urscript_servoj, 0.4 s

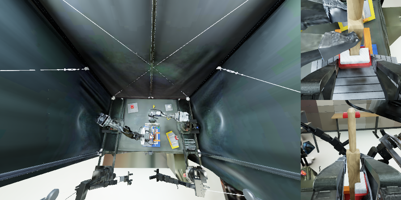R joints -11 22 -7 89 100 -105, -130 -16 323, -100 0 3, 0 100 -1, 21. L joints -25 -4 14 33 36 -44, -139 6 248, -1 -77 -64, -100 2 -1, 52. Camera -180 15 1234, 43 -1 -90, 1 -100 1
servoj([-0.1982, 0.3892, -0.1303, 1.5470, 1.7517, -1.8326]) # right
rq_move(172) # right
servoj([-0.4298, -0.0656, 0.2416, 0.5756, 0.6261, -0.7597]) # left
rq_move(50) # left

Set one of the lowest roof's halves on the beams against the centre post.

rq_move(99) # right
servoj([-0.4314, -0.0628, 0.2422, 0.5787, 0.6251, -0.7643]) # left
rq_move(0) # left
